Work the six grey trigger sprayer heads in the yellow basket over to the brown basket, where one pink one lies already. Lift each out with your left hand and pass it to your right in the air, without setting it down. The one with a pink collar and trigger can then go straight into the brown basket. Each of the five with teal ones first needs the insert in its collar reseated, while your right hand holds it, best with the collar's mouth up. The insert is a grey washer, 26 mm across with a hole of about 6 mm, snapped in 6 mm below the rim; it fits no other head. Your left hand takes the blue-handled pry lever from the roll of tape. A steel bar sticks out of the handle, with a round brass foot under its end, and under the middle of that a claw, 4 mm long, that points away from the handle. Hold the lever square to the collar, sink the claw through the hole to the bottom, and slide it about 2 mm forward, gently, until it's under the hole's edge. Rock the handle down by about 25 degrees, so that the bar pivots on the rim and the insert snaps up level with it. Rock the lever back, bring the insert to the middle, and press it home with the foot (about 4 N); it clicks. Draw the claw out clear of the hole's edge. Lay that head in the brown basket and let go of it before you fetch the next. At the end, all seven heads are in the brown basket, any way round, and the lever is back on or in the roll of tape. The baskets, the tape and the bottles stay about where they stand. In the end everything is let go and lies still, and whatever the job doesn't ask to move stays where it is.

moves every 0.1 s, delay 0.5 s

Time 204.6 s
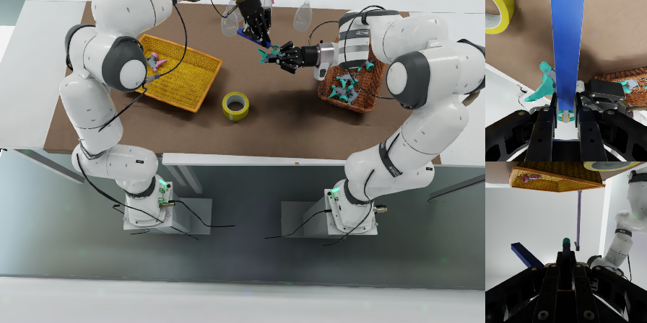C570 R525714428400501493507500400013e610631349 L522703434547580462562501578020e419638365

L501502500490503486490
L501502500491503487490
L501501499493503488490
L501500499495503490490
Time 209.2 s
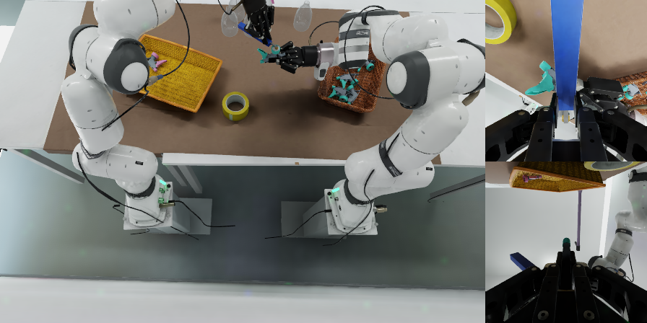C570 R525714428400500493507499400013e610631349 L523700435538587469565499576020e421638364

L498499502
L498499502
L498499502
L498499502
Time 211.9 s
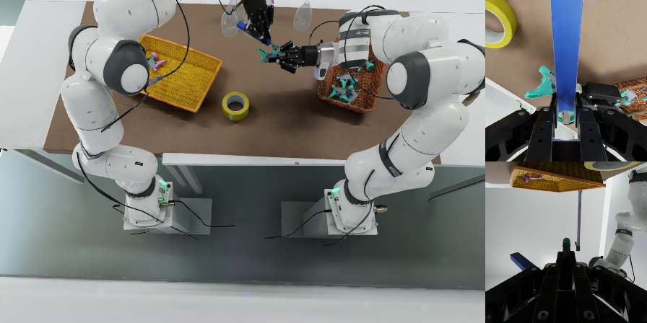C570 R525714428400501493507499400013e610631349 L522700436536589472564499577020e421637363

L503502500
L503501500
L503500500
L503499499
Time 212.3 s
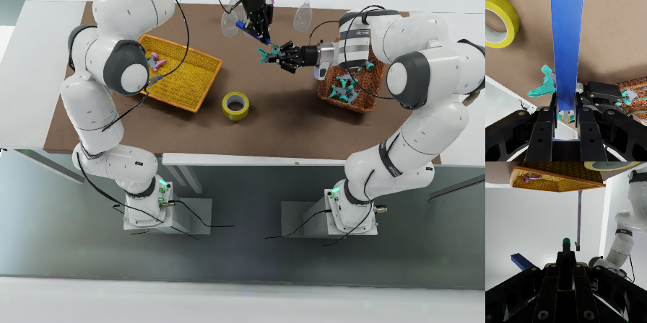C570 R525714428400501493507499400013e610631349 L521699435536589471564499577020e421637363

L502499499
L502499498
hold
hold
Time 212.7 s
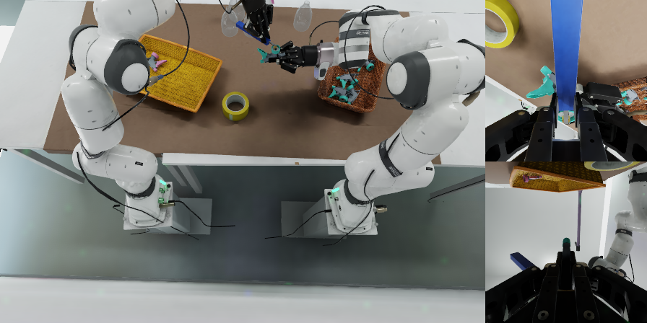C570 R525714428400501493507499400013e610631349 L521700436536589471564500577020e421638363

hold
hold
hold
L498490498
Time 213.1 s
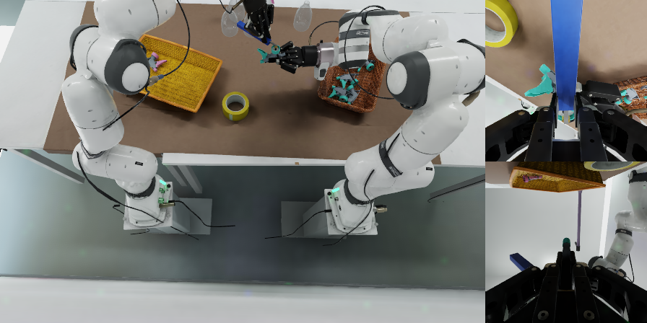C570 R525714428400501493507499400013e610631349 L522700436536588470564500577020e421638364

L498480495
L491476475
L484475456
L474491434502499502490
L464508420504498503490
R509501501 L460538421505497505490
R518502502 L459562429507496505490
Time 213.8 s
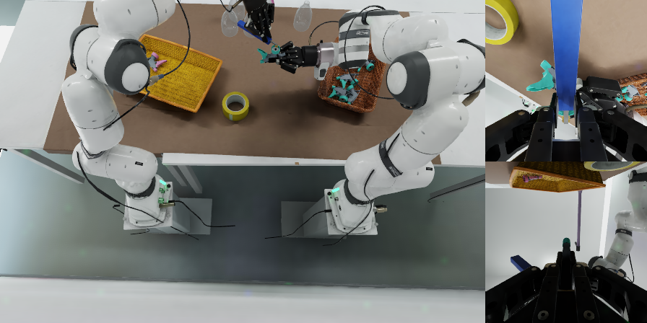C570 R525714428400501493507499400013e610631349 L523697435537588469565500576020e421637362

R539503504502500500490 L462583444507496505490
R559504508504500499490 L466593455506496504490
R575504512514498495490 L470595464505496503490
R582503515523495491490 L474593468505497502490
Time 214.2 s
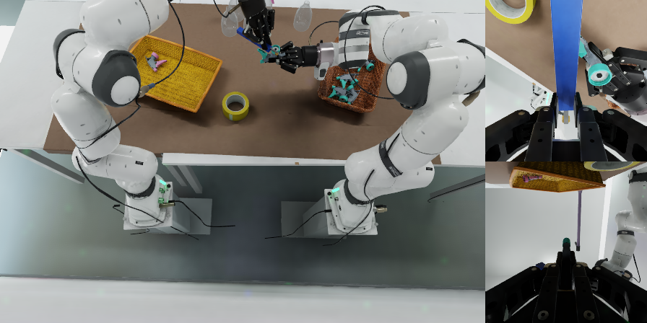C570 R525714428400501493507499400013e610631349 L520692418537586466567500574020e418631350

R578500517533490486490 L478581475505497502490
R572496518539486483490 L481570479505498502490
R566494517542482482490 L486552487504498502490
R563492516543479482490 L490541493503499501490
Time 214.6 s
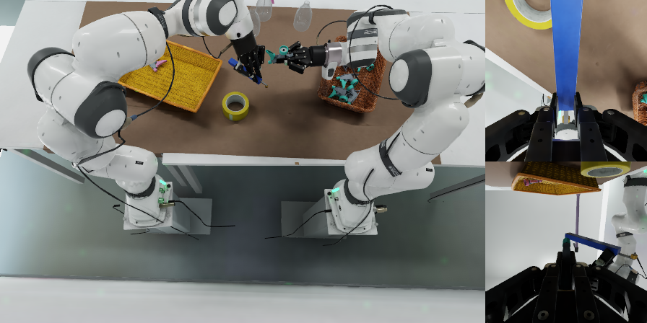C570 R535716428400503492508501400013e612631349 L513713400535588469566500575020e416626332

R563492516543475483490 L494529499503499500490
R565493516542473484490 L496522501
R566494517540470485490 L497515501
R567494517538467486490 L498510501
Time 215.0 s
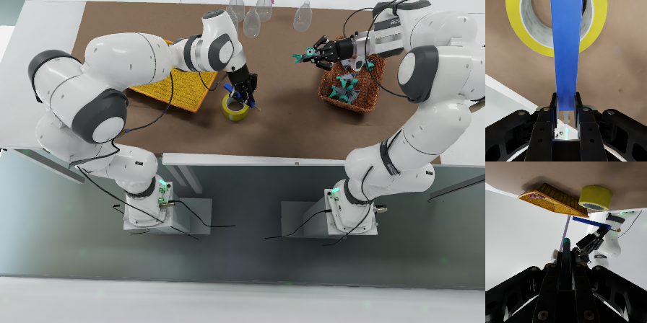C570 R561718432403522486521529407013e617631349 L508737392534589471565500576020e416626330

R567496517535464487490 L498507500
R567498518532462487490 L497506500
R565509519528460488490 L497506500503499500521
R564518519526458488490 L497505501503499500521
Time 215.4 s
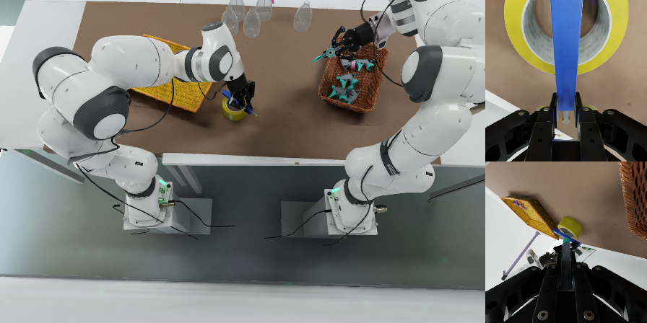C570 R581718436416549477551557435013e619630348 L507745391534589471565500576020e417626332

R558537519521460490490 L496505500502499501521
R552552519518463491490 L497503499501500501512
R539563517512473494490 L496492500
R528567514508481496490 L495482502
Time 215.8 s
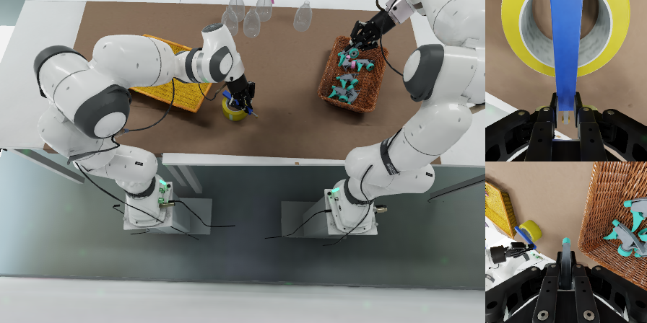C570 R602717439436572472577561482013e620631348 L507746391534589471565500576020e417626333

R517560510505489498490 L483467511
R512551505503494499490 L471453518501502501500
R508535502502496500490 L451454532504507501500
R507523500502498500490 L435462542507512502500
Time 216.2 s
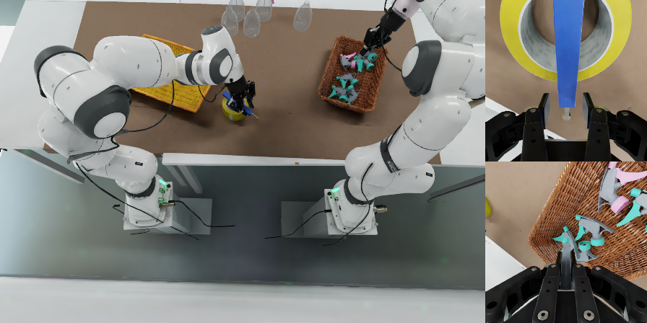C570 R620727442458585468582550527013e621633354 L507747391534590473564499576041e417626332

R506511500 L424477547511519503508
R505505500 L422488547513525504508
R504502499502499499528 L424494546514529506507
R504501499502499499528 L426496545514531507500
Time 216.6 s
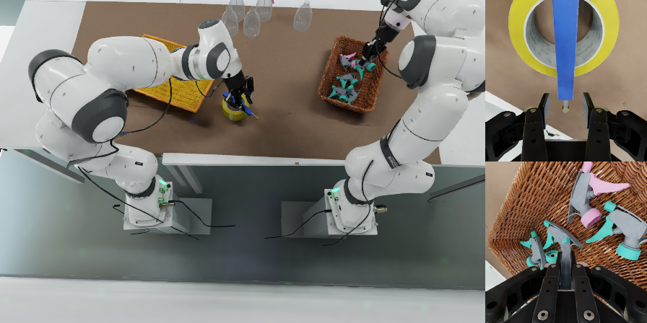C570 R626746445464587467579548538013e623638361 L504741394535590473565497576041e416626329

R504501499502499499528 L428495544513532507500
R503501499502499499517 L428495545512533507500
R505494501 L427496546511533508500
R507487502 L427498548510533509500
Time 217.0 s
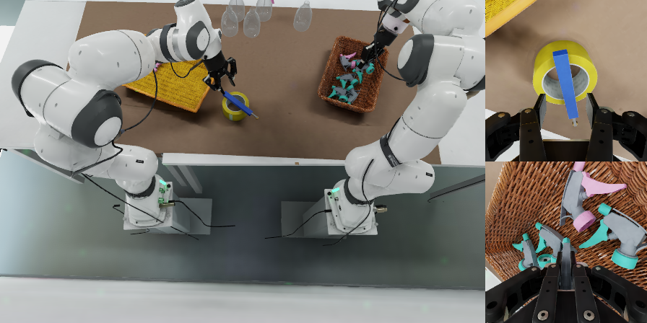C570 R626750446464587466579548538013e624639363 L484734409531593479578487561048e413625325

R510470506 L427499549509533510500
R513453511 L428500551508533510500
R513440512 L428501553508533510500
R513433512 L428502555508533511500
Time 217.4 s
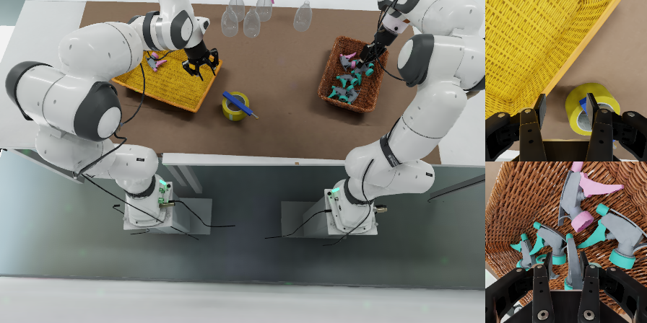C570 R627750446464587467579547539041e624639363 L464733423522597487594482530049e411625327

R510441510 L427505555507533511500
R508450508 L426508554506532512500
R504469505 L427517553504528511500
R502484502 L428526553503523510500
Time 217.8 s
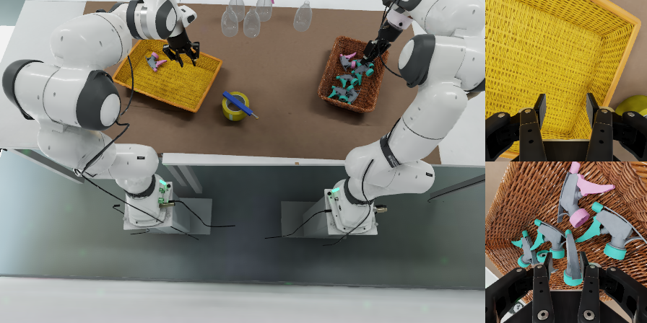C570 R630743448465588468579546540041e624639362 L444733436512599493599488494049e409625331

R500493500 L436533547501516508500
R499497500497501500500 L444537541500510507500
R499497500497501500500 L456533532499506505500
R499497500497501500500 L465526526499503505500
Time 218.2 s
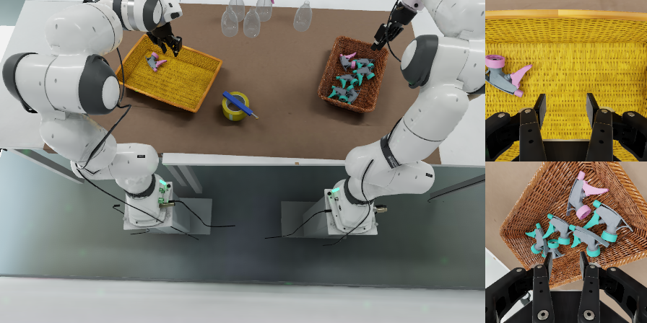C570 R633727451465588469579546542041e624638360 L425734451503600500592498460049e407626339

R500497501 L475514518499502504500
R500498502 L481505513500501504500
R500500503 L484499509500501504500
R500501502 L484497506500500504500
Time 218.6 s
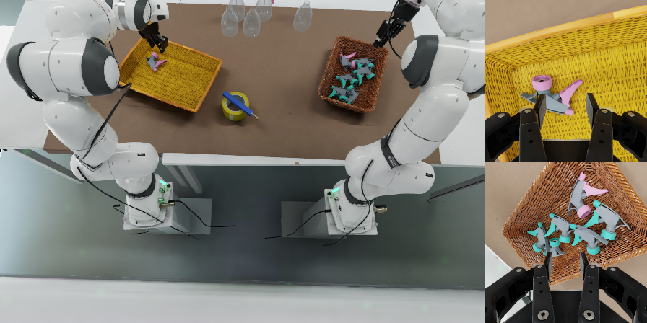C570 R634724451465588469578546542041e624638360 L409743463498600503584503445049e404629350

L484498505500500504500
L484498505500500504500
L487499504499500504500
L492500503
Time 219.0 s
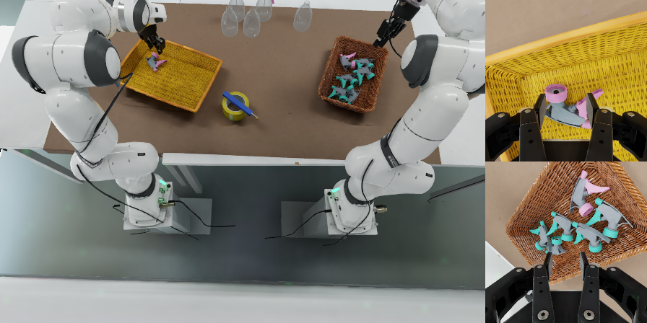C570 R633724451465588468579547541041e625638361 L406749467498600503583503444049e402632356

L497501501
hold
hold
hold
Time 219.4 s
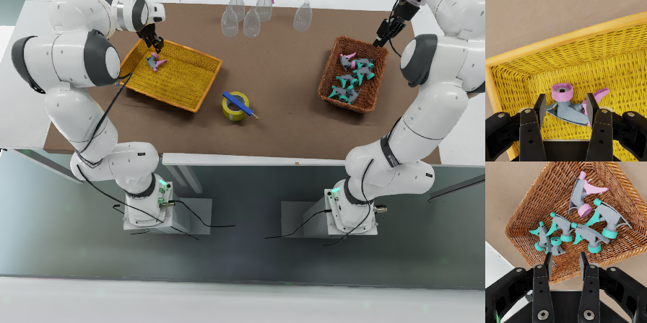C570 R634724451465588467579547540041e625639362 L403748468496600504582506443049e402632356

hold
hold
hold
hold
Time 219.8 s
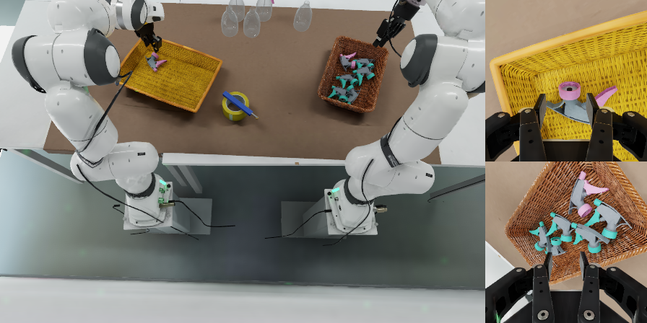C570 R634724451465588467579547540041e625639362 L402748469494600503582507443049e402632357

hold
hold
hold
hold
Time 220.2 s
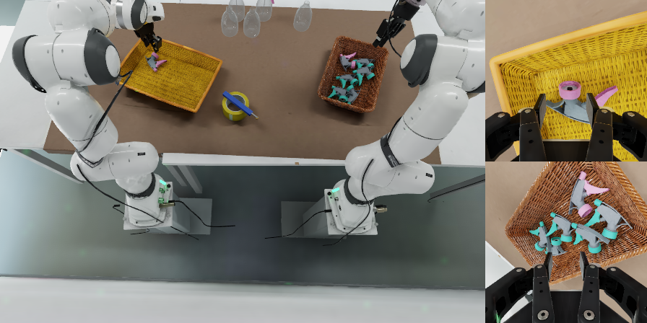C570 R633724451465588467579547540041e625639362 L402749468494600503582506444049e402632358

hold
hold
hold
hold
L499509499
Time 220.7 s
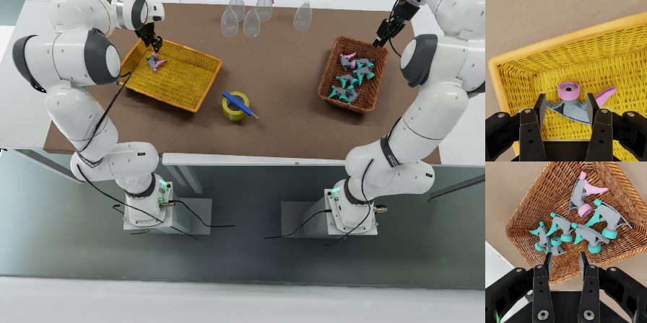C570 R634724451465588467579547540041e625639362 L402749468494600503582506443049e402632358

L499518499
L499529498
L499538499
L499537501
L499532502
L498520503
L498511503
L498505502
L497502502
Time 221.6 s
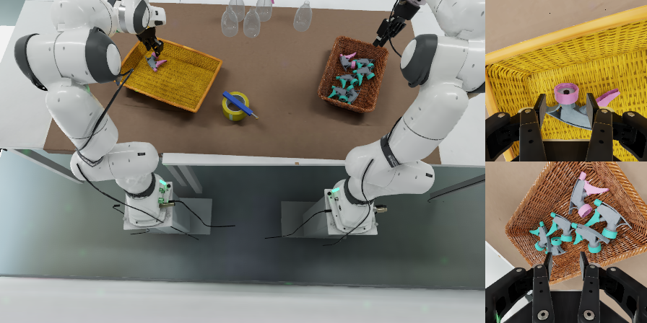C570 R634724451465588467579547540041e625639362 L402755467493600501582506443049e402633360

L497502502
L497502502
L497503501502499500460
L498503500501499500460
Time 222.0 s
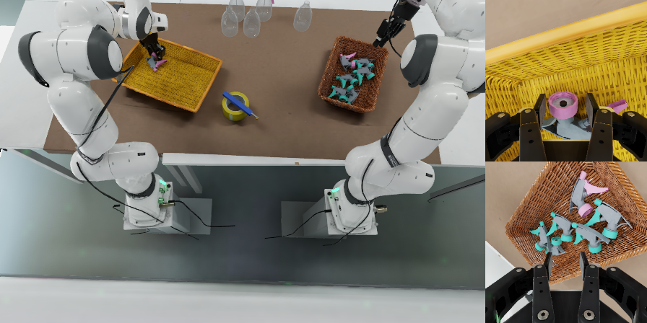C570 R633724451465588467579547540041e625638362 L402761467494600501582505443049e401635363

L499502499501500500460
L500501499500500500469
L500501499500500500469
L500501499500500500469
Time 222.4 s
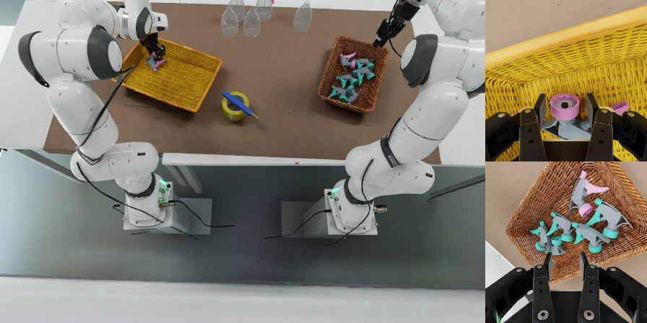C570 R633724451465588467579547540041e625638362 L402761468494600502582506443048e401635363

L500492499
L500484499
L500462499
L500442498
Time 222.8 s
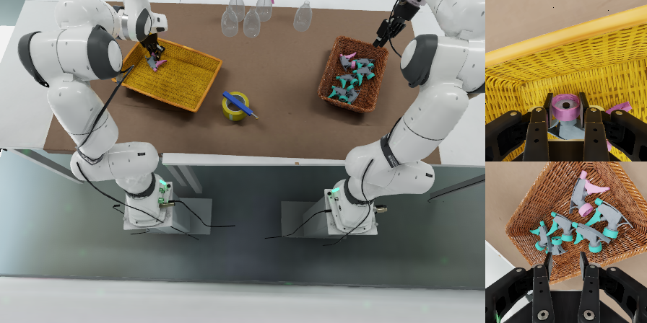C570 R633724451465588467579547540041e625638361 L402761468494600503582507444032e401635363

R492496500 L505421495499503499490
R484492500 L510409493499507498490
R465483498499501502500 L528415486500517495490
R448474496498501503500 L544426480500525493490
R430468494495501507500 L559449474501533492490
R418465493493502511500 L567467469501539492490
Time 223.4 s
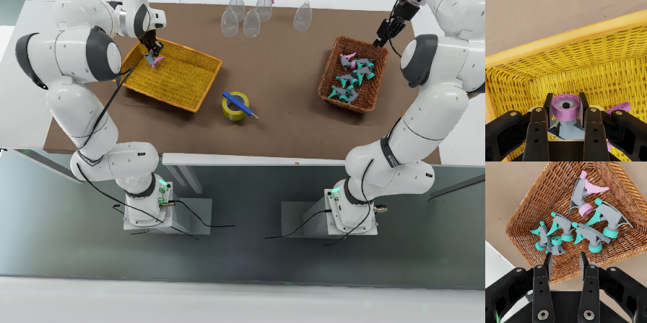C570 R633724451465588467579547540041e625638361 L401754469493600504583508444032e402633359

R413469493491502515500 L570481465503543492490
R413474496490502517500 L569488463504545492490
R414481498489502518500 L568489464506545493490
R414485500488502518500 L567488465508545493490
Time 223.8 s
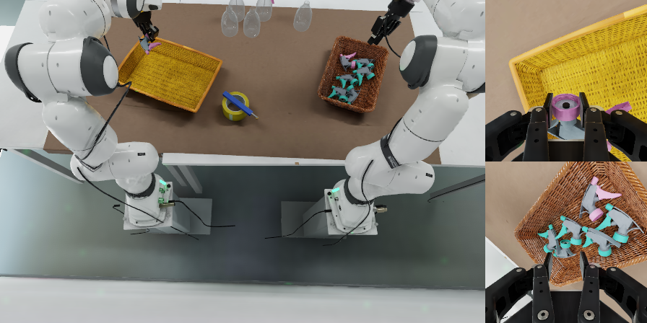C570 R624719451464587466579548540041e623637360 L406730467494600507573509433032e404628347

R413490502488502518500 L568487466510545494490
R412494503488502518500 L568486466511545494490
R411495503487502518500 L568486466512545495490
R411495504487502519500 L567486465513545496490
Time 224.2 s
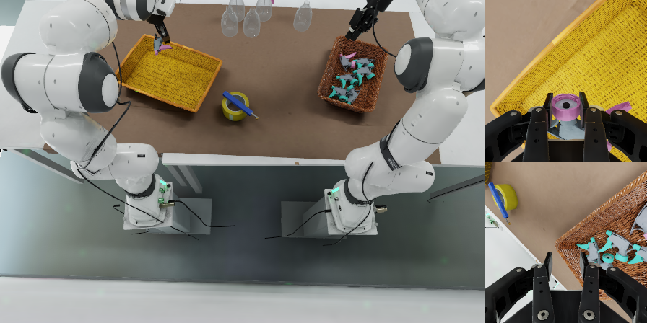C570 R598711448453579460572560534041e619636359 L426724458504599510540507409032e407626337

R411495505488502519500 L567486466515544496490
R411495507489503519500 L567486466515544497490
R411495507489503518500 L568486465516543497490
R410495506489503517500 L569485465516541498490
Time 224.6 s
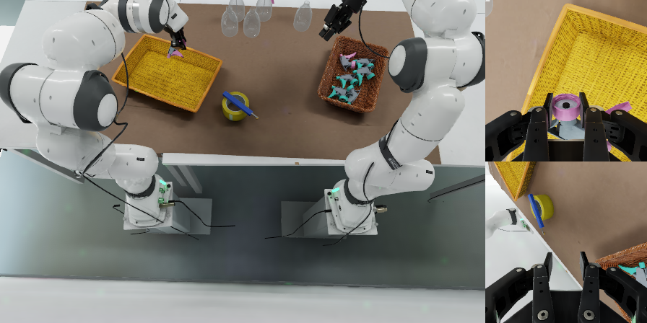C570 R572708446441566454562574525041e616638362 L445722449513598514496515401032e408625328

R412499501491503514500 L570485465514535498490
R414502497493503512500 L571485464512529498490
R426505493496502509500 L566486467508521498490
R437508489497502506500 L559487470505514498490
